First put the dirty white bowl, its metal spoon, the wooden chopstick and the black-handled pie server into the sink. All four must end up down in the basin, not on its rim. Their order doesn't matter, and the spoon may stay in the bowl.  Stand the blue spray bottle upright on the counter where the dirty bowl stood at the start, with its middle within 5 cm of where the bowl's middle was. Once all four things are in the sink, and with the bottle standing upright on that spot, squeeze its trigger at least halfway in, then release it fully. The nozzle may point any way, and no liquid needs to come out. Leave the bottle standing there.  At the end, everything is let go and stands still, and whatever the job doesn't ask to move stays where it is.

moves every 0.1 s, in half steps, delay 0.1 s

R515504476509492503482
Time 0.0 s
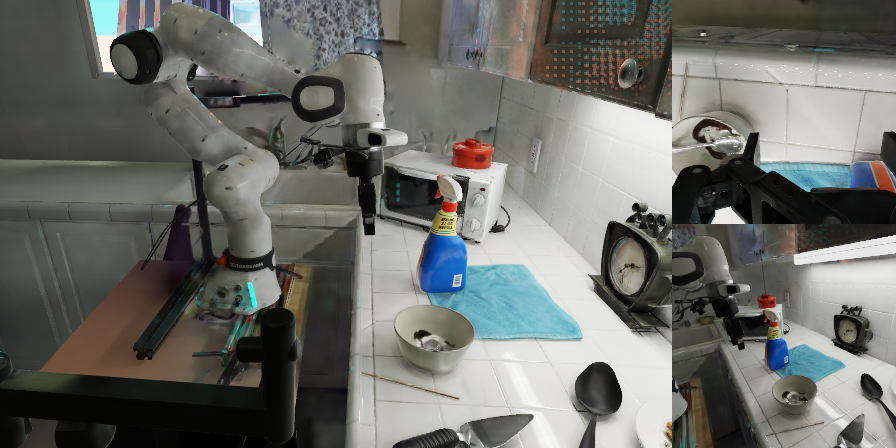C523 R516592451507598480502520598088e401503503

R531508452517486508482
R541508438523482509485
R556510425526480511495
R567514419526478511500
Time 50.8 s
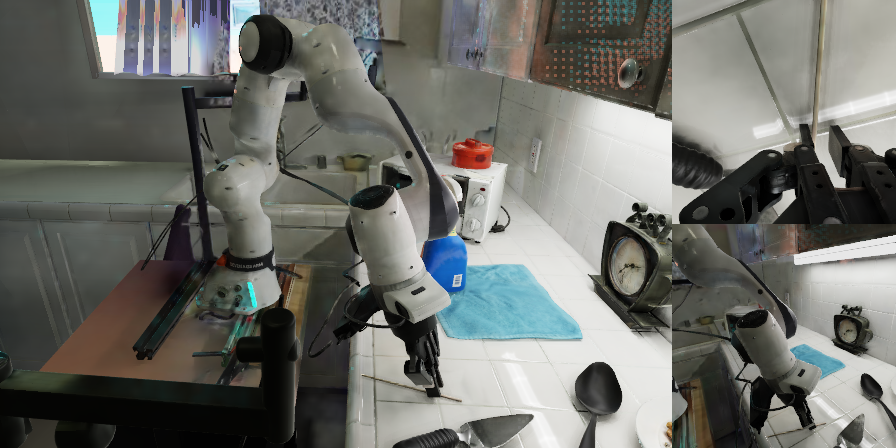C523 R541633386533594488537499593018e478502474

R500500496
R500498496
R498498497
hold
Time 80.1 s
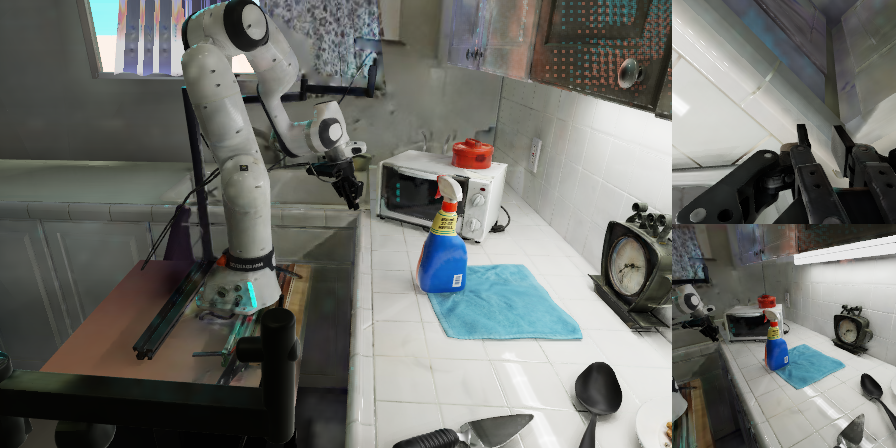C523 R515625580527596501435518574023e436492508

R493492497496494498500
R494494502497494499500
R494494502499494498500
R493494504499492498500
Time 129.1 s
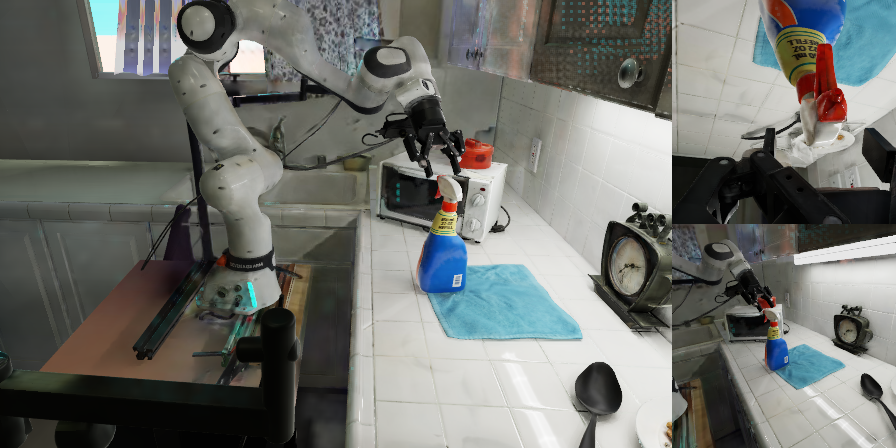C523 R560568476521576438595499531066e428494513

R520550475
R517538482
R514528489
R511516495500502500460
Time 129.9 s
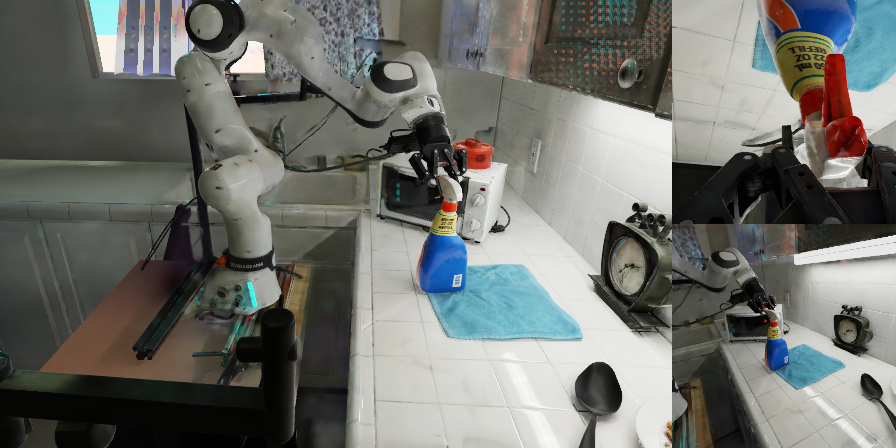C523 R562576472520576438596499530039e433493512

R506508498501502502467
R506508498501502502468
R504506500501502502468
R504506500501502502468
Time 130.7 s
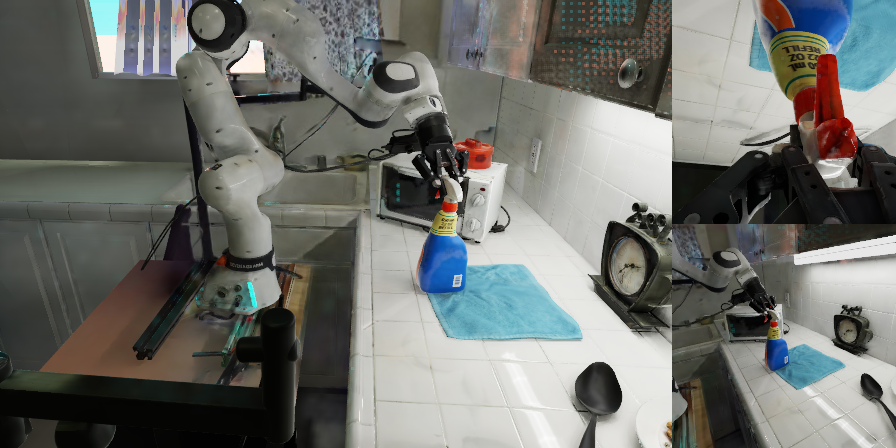C523 R563576472520576438595500530033e434493511

R492478498
R485450495
R485450495
R486452497
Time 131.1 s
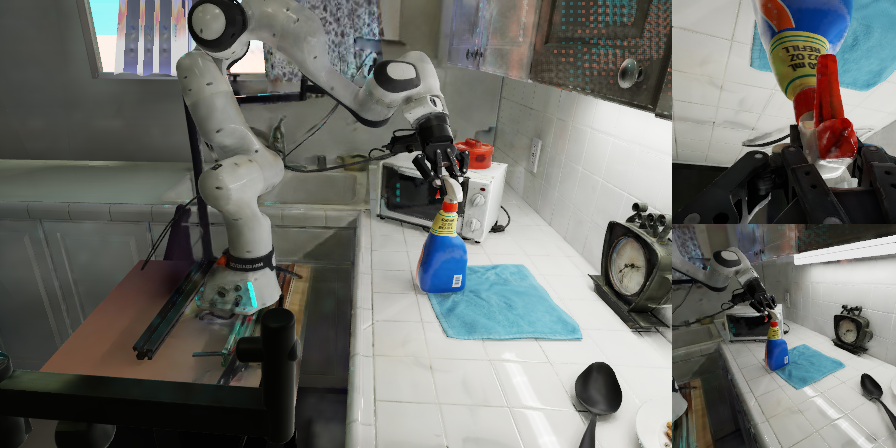C523 R563576471518577438596499528033e434493511

R489454502
R492454505498494501490
R493452504498494501490
R493452504498494501490
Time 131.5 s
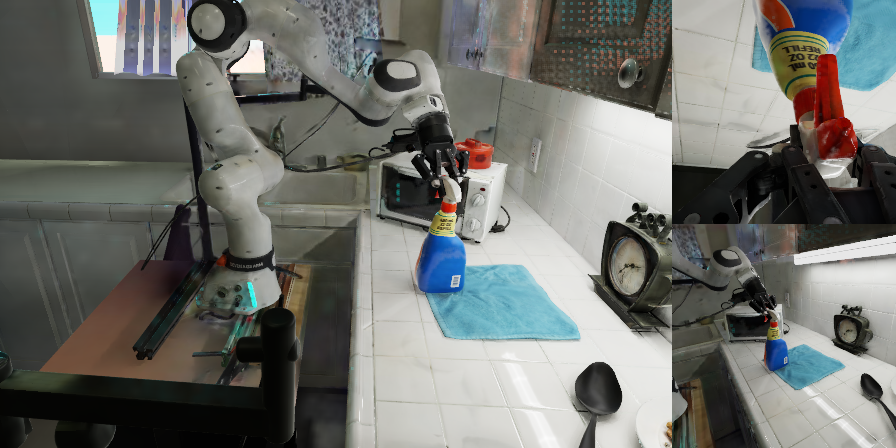C523 R562576470517577439596500527033e434493511

R495454503497494499490
R496460500496494498490
R494474499
R494488499
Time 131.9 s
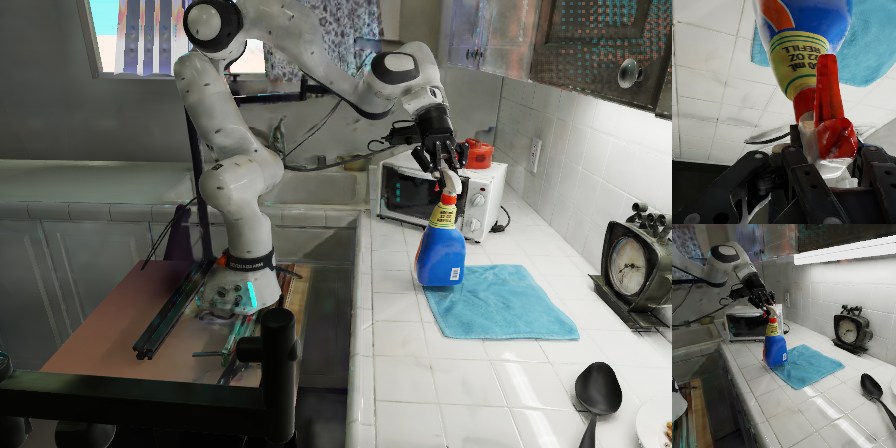C523 R562571471518577439596500529033e432493511

hold
R499508498
R499510498
R502510499
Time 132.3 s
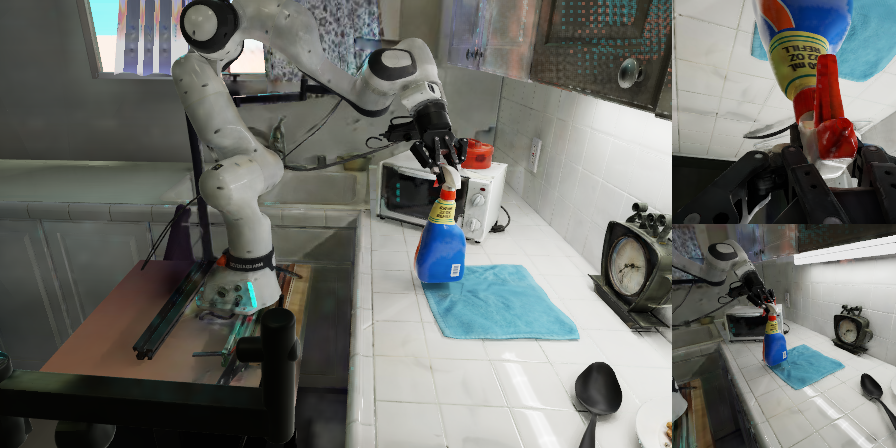C523 R561569471519576438596500529033e430494512

R502506499
R504502500
R506500501
R506500501
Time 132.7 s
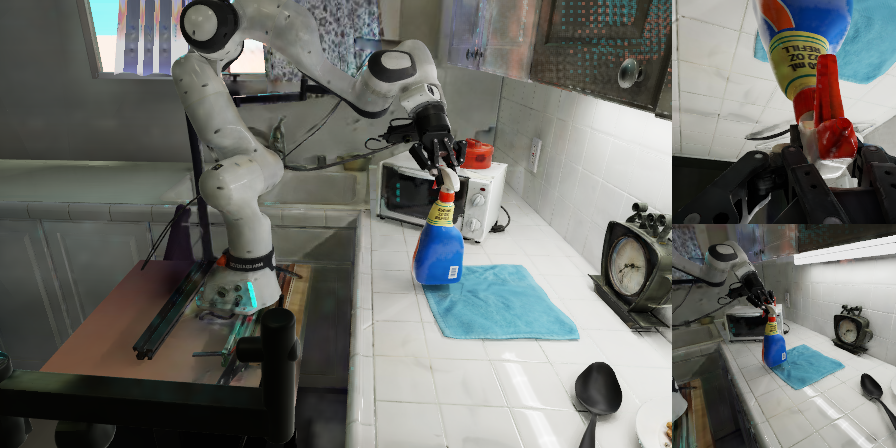C523 R561570471519577438596500529033e430494512

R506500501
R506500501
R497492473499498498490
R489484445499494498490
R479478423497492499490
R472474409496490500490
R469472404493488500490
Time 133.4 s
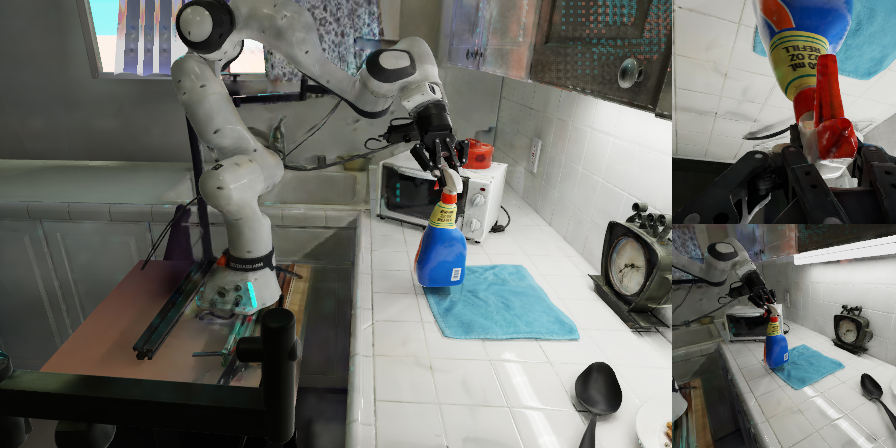C523 R560568463520578440595499531033e428494511

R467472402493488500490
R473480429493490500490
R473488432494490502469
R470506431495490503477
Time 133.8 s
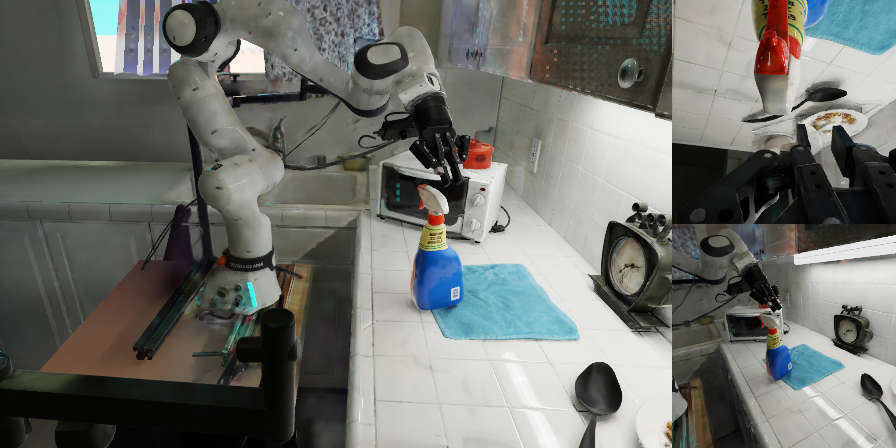C523 R557562451524576440594498535018e424495511

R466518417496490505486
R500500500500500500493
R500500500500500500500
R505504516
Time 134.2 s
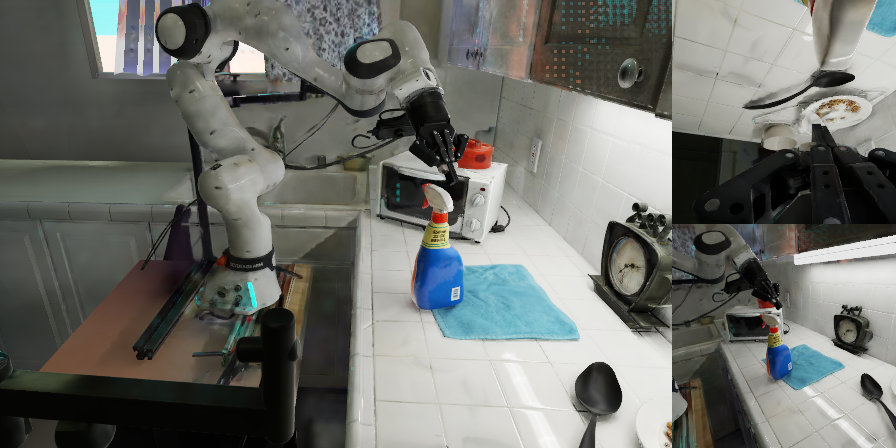C523 R556558443528574439592497539000e422495511

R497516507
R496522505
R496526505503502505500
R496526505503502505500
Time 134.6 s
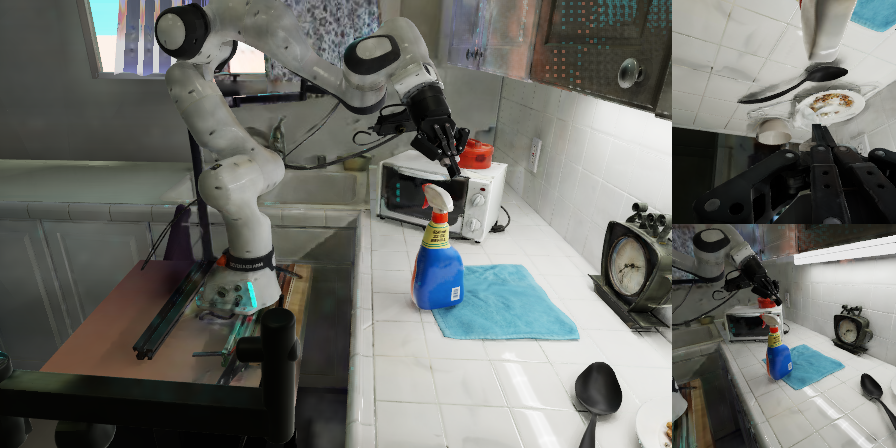C523 R556557443528574439592497539000e421496512

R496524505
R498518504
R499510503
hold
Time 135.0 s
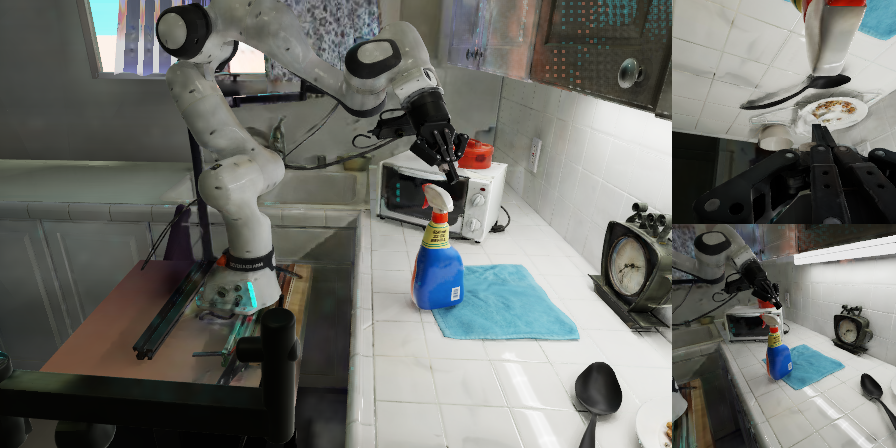C523 R556560444527575439592498539000e422495511

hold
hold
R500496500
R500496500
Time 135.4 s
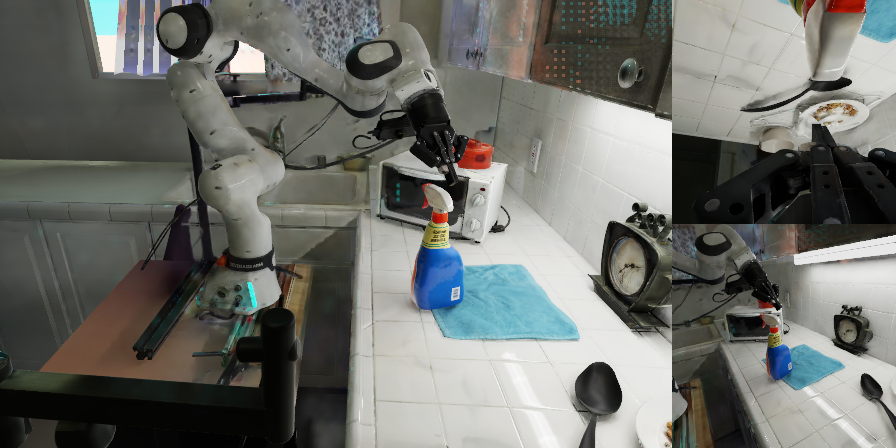C523 R556560444526575440592498538000e422495511

R491496523509502499540
R482494542516502499540
R483492540513502499540
R481492541512500500540
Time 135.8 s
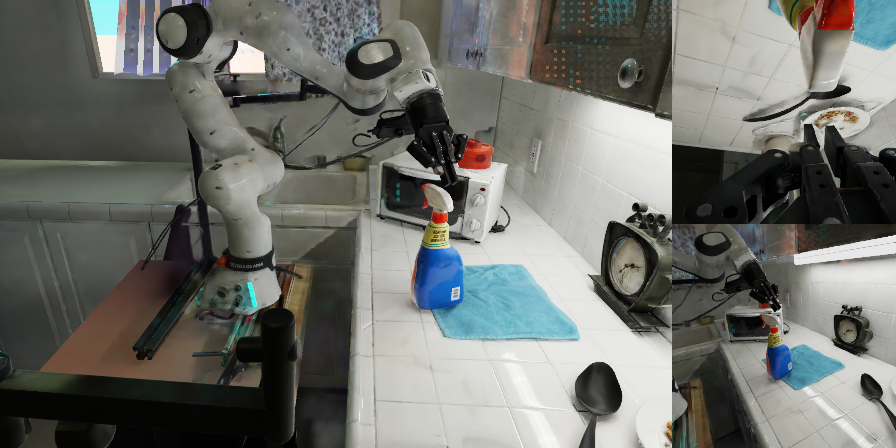C523 R555561447525578443593496536017e422495511

R480498539513498501540
R481504536514498500535
R482502528511498502526
R484504523508496502517
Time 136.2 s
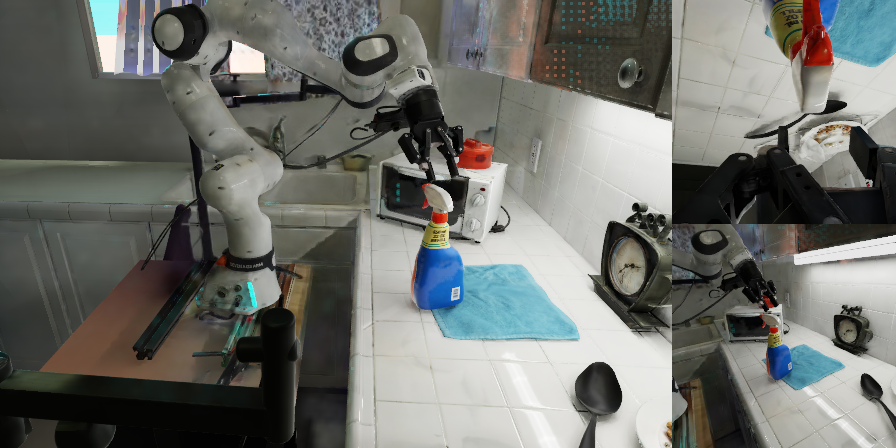C523 R553562454524582448594493533058e419496511

R485506517508496502508
R486508516507496500500
R487510513507496500500
R486510511507496500500
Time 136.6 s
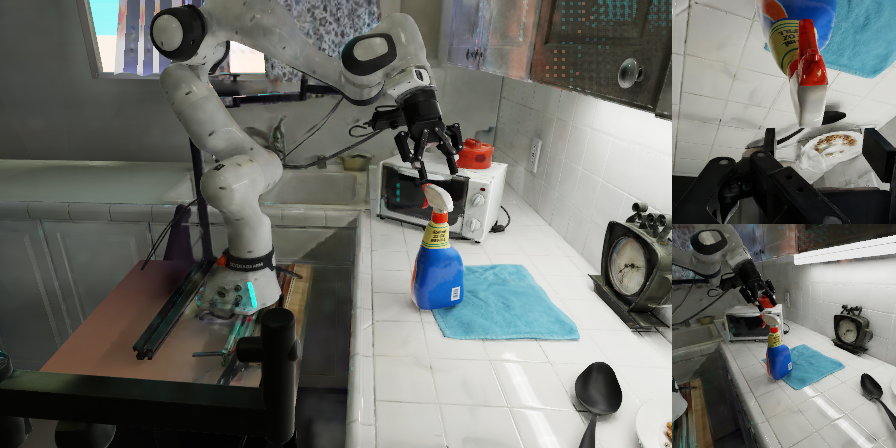C523 R552563457524584451594492533066e418496511

R484510513507496500500
R485508510506496501500
R487504506
R487502501
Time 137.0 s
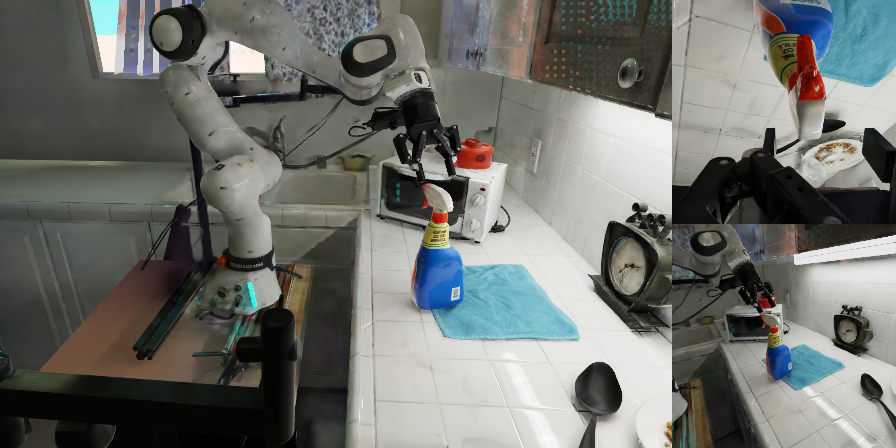C523 R552564459523585453594492532066e418497510

R488500500
R489500498
R489500498
R490500499
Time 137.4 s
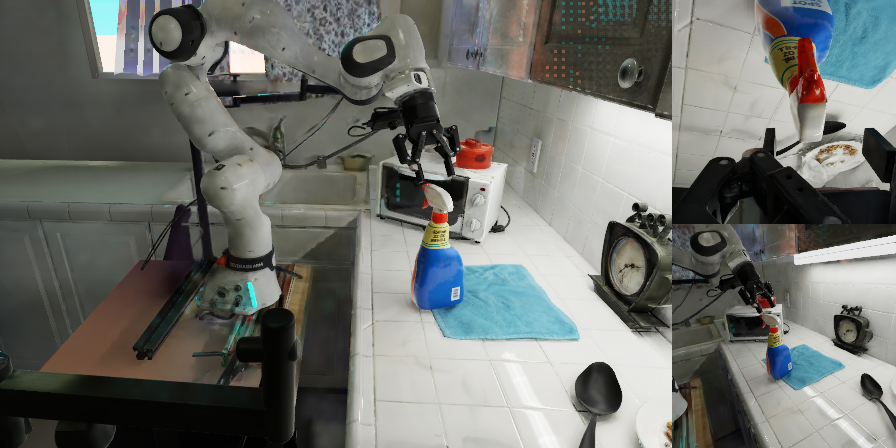C523 R551564459523586454594492532066e417497510

R493498500
hold
hold
hold
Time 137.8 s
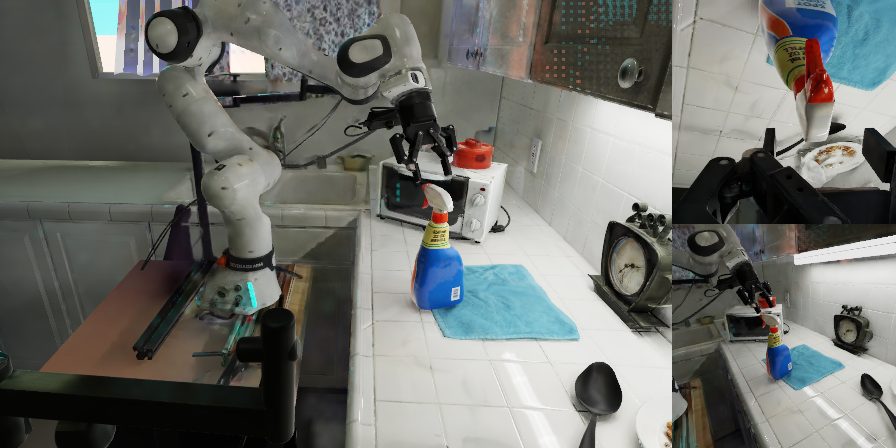C523 R550564459524586454594492534066e416497510

R504502500
R504502500
R504502500
R504502500
R504502500
R504502500
R504500500
R516522487496494498500
R524544475495490496500
R521542474493492497500
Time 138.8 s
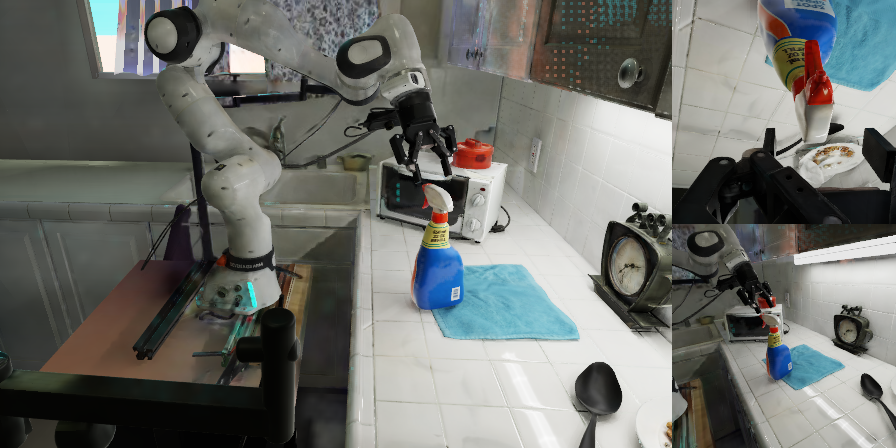C523 R551565459525585455593491535066e416497510

R517550467494494499500
R514546470494498499500
R511540474494498499500
R509530477494500499500
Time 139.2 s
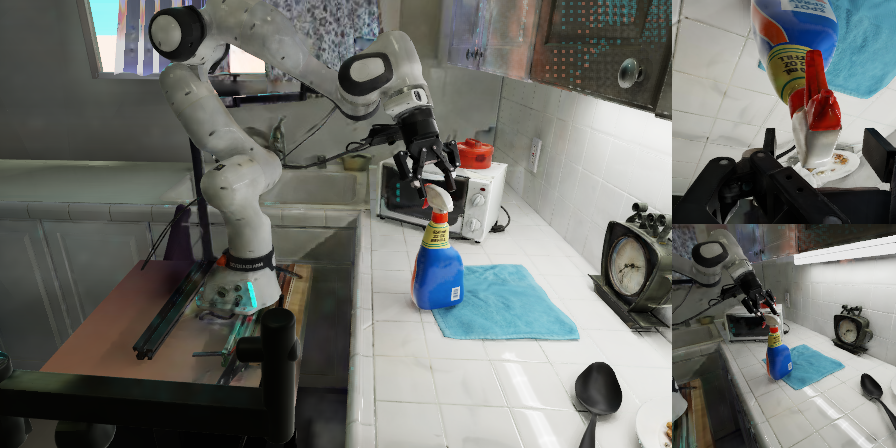C523 R553573457527585455592491538066e419496509

R509520480494502499500
R508510483494502499460
R507502486493502497460
R506500487493502497460
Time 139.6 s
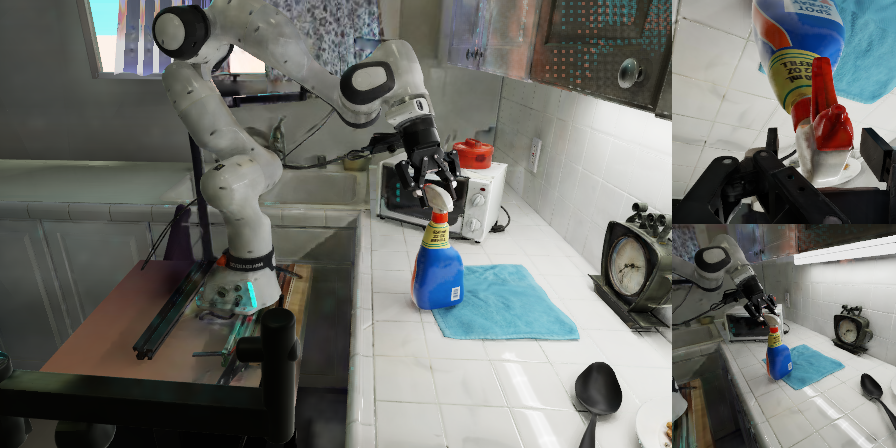C523 R553576456527585456592492539058e421495509

R504498488495504496460
R504498488495504496460
R504498488495504496467
R503498491496502498468
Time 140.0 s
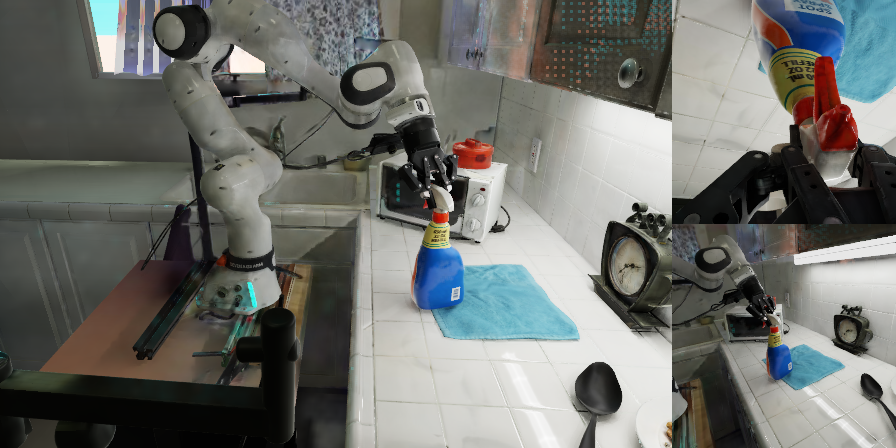C523 R554577455527585455592491539033e421495509

R503498491496502498467
R503498493497502499467
R502500496
hold
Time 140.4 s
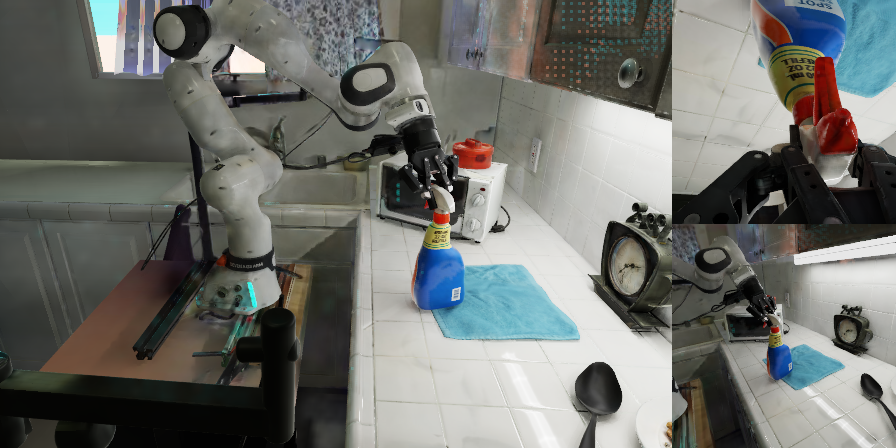C523 R554576454528584453592491538033e421495509

hold
hold
R499488498
R496476498
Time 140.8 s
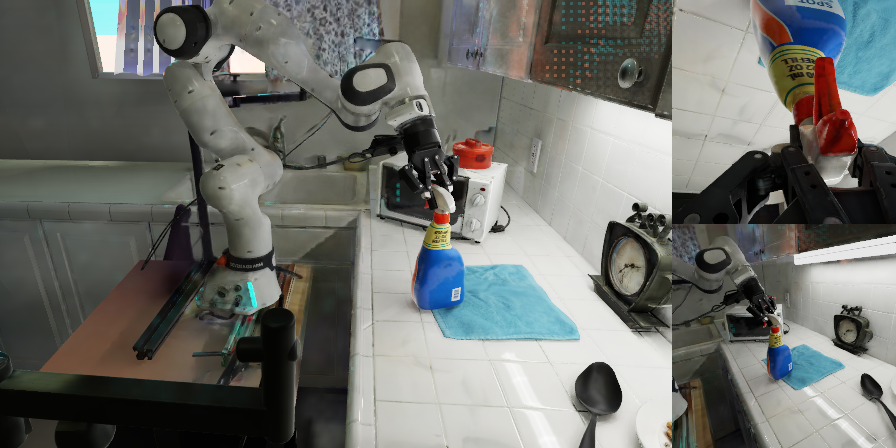C523 R554576454528584453592491538033e421495509

R494464494
R491452494
R491452494
R493454497
R494456499
R496458500
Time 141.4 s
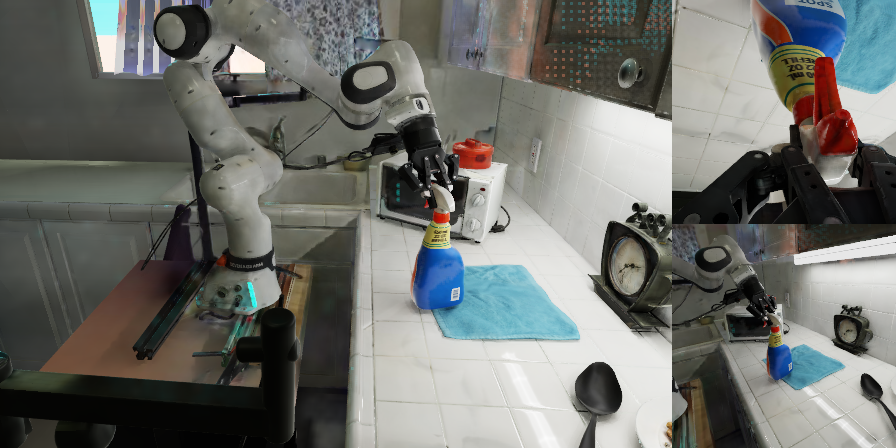C523 R553575453527584452593491537033e421495509

R497460502
R497460502
R495464503
R494474506
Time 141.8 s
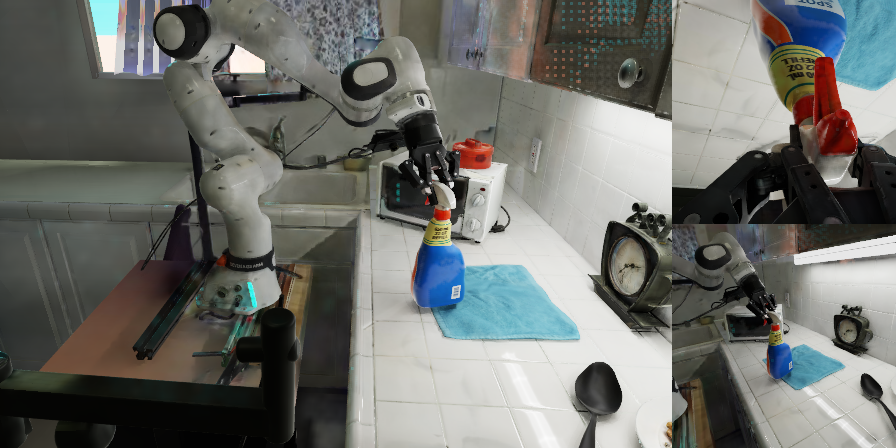C523 R553572452527584452592492537033e421495509

R495488508
R498498508
R499504506
R501508502
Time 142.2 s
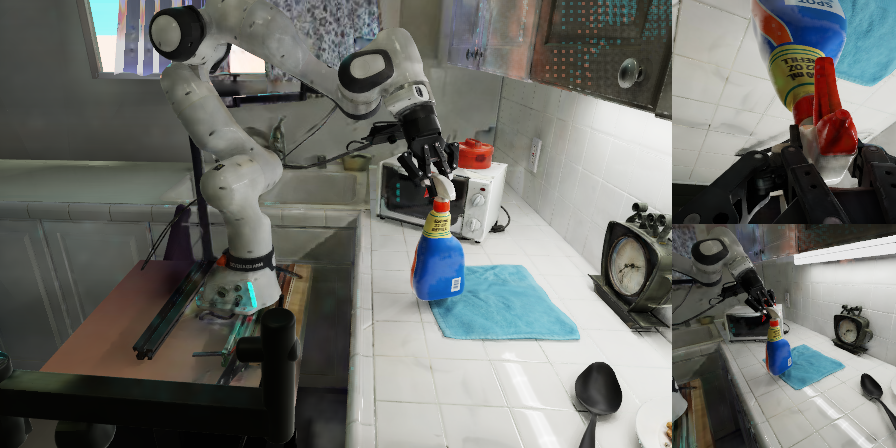C523 R553569453527584453592491538033e419496509

R500508500
R500506500
R500506500
R502504499
R502504499
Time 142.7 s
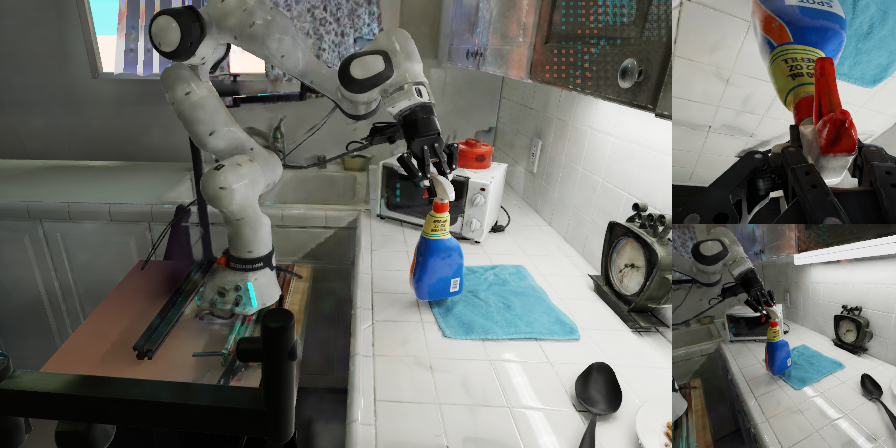C523 R553570453527584453592492538033e419496509

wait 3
R504500500
R504500500
R504500500
R504500500
R504500500
R499498469500490500490
R492498441498482501490
R490500440499482503490
